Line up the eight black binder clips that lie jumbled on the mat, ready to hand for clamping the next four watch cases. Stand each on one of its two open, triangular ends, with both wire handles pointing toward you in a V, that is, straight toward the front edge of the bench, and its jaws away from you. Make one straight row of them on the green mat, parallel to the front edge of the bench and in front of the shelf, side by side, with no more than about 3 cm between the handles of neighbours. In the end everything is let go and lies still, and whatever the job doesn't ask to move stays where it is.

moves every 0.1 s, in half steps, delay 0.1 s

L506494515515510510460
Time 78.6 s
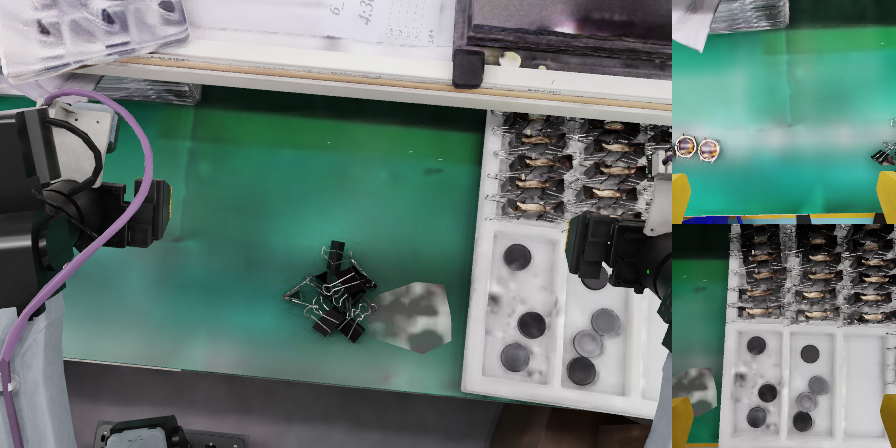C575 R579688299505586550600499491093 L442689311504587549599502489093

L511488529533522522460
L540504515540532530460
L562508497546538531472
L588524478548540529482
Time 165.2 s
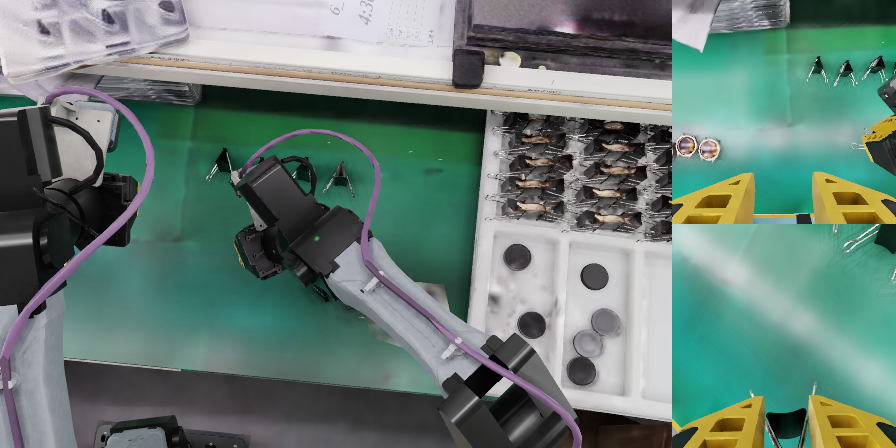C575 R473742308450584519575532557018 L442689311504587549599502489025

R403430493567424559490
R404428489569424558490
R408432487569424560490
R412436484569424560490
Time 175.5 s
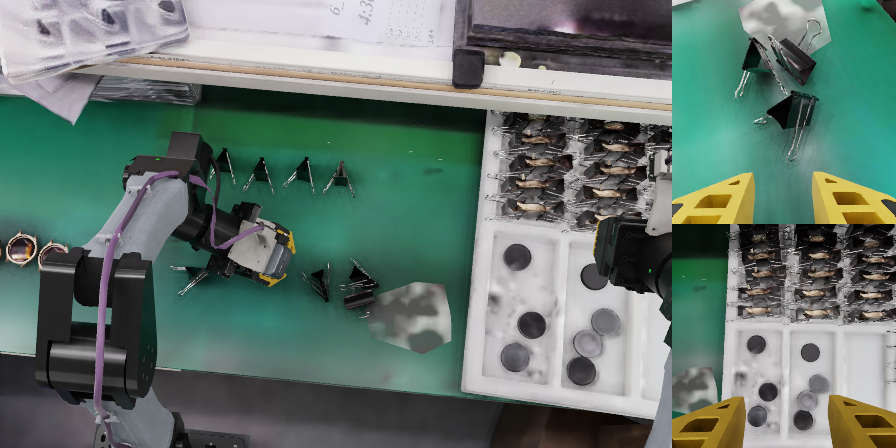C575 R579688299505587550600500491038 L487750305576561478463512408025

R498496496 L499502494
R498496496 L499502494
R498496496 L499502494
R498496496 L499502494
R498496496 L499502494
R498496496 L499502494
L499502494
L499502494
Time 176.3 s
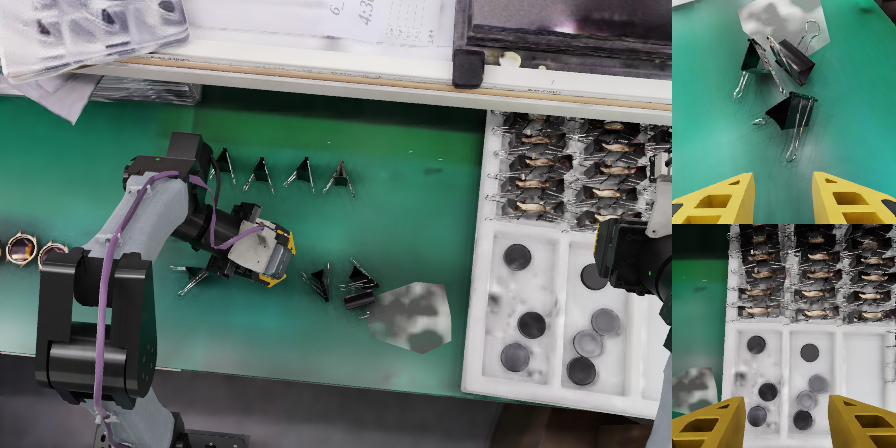C575 R579687298505586550600499491038 L487750304576561477463511408025

L499502494
L500502496
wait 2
L515520492490506501500
L542556479478518503500
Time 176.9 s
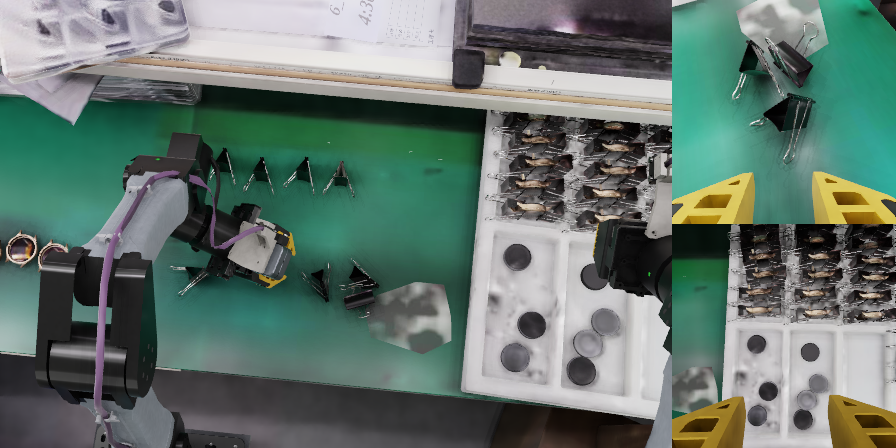C575 R579687298505586550600499491038 L487751304576560476463510408025

L553572474472524503500
L540552481482518504500
L516518496496508500500
L501496508
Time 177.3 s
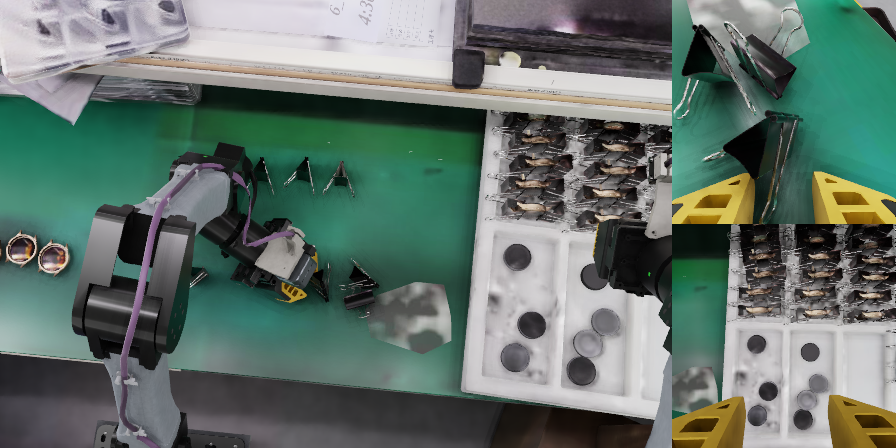C575 R579687298505586550600499491038 L494761299571557459452496412025

L499494512
L497494508
L497494510
L497494508
L497494508
L497494508
L497494508
L497494508
L497494508
L497496508
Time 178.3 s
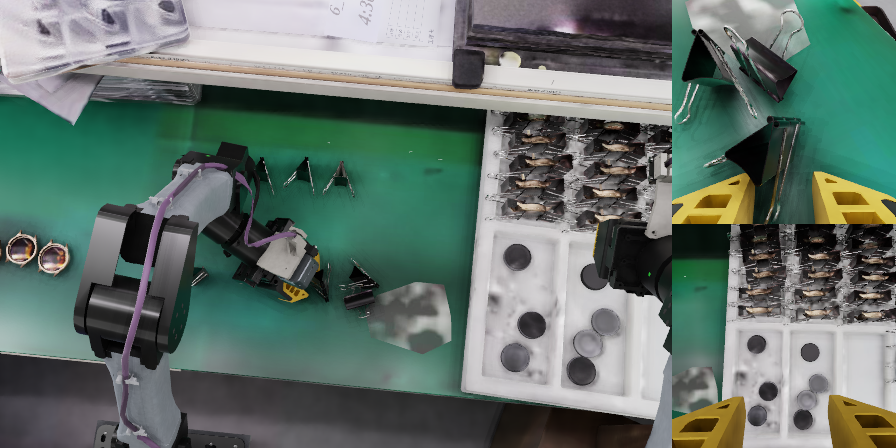C575 R579687298505586550600499491038 L494760299571557459452498412025

L499496506
L498496504
L498496504
L498496504
L498496504
L498496504
L498496504
L498496504
L498496504
L498498502
hold
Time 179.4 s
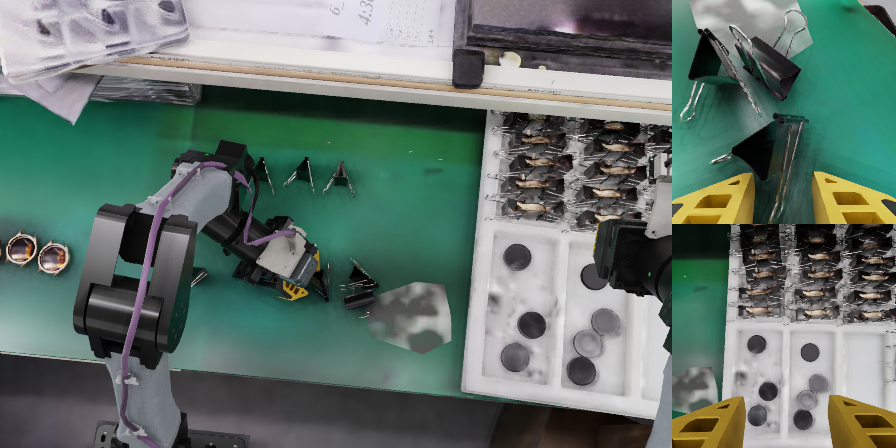C575 R579687298505586550600499491038 L494760300572557460452498412025

hold
hold
L500498500500498502474
L500498500500498502474
L500498500500500500492
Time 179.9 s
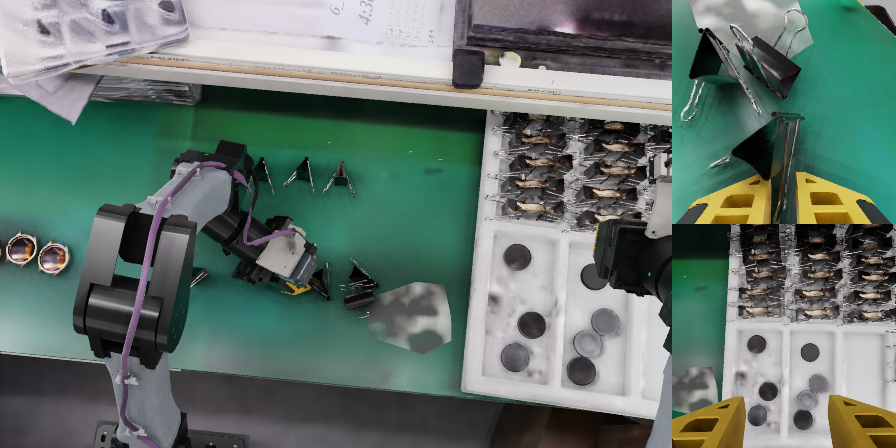C575 R579687298505586550600499491038 L494760300572557460452498412002

hold
hold
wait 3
L501478512512494499499
L505458526524490497499
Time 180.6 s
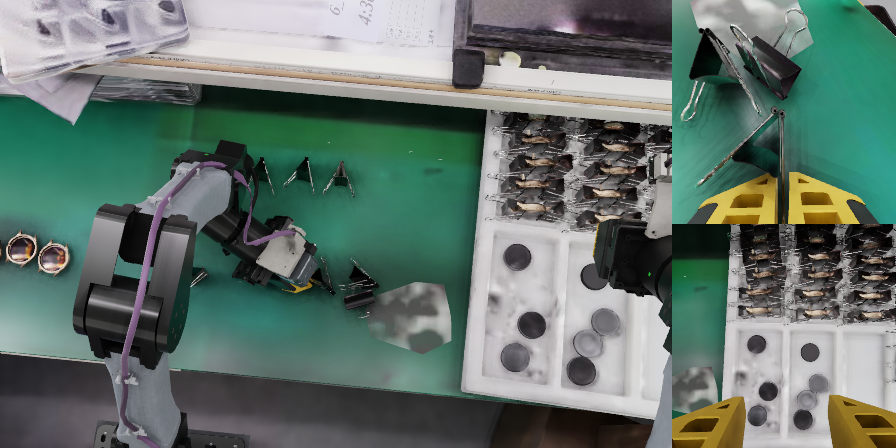C575 R579687298505586550600499491038 L494760300572557460452499412002

L506442534522472499499
L504442536512456503499
L502458536496436504499
L501468544489424507499
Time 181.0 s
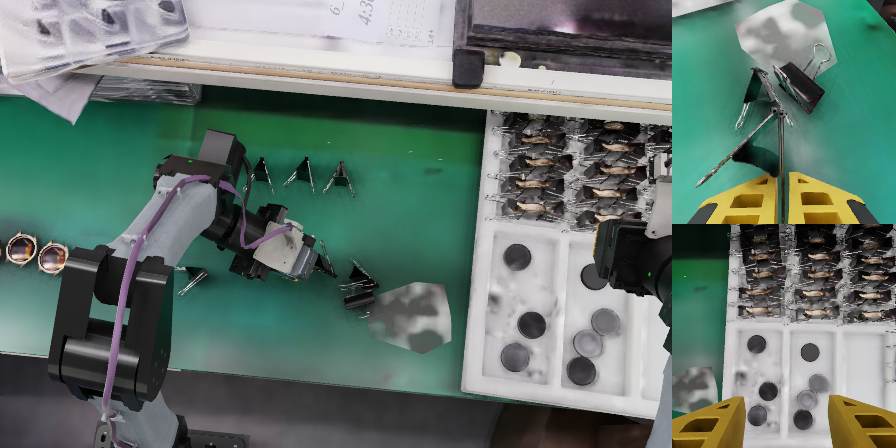C575 R579687298505586550600499491038 L494749304576562479467509406002

L506474550485416506499
L511476559487412506499
L517484562486408504499
L524488566486406504498
